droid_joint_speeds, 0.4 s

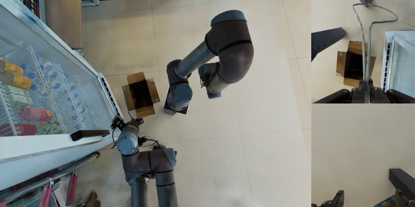R joints -66 -69 153 -165 -86 206, -169 -452 549, 16 0 -99, 2 100 0, 87. L joints 23 -135 142 -116 -89 -18, 230 13 853, 14 -31 -94, 76 64 -10, 9. Camera 97 23 1778, 4 -15 -99, -97 -26 0

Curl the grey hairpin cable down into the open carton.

[0.00, 0.00, 0.00, 0.00, 0.00, 0.00, 0.00, -0.02, 0.83, -0.64, 0.06, 0.35, -0.98, 1.00]
